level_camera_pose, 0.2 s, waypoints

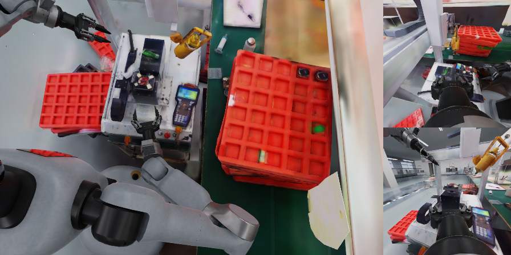R -187 1004 367, -20 29 94, 98 2 21, 80. L -311 833 596, 74 67 6, 8 -1 -100, 37. Camera 1116, 1 96 27, 100 -1 0
R453751342480529594598502521080 L422708399574567506508499400037

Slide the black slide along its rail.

R456753341481531593598500519080 L422708399574567507509500400036
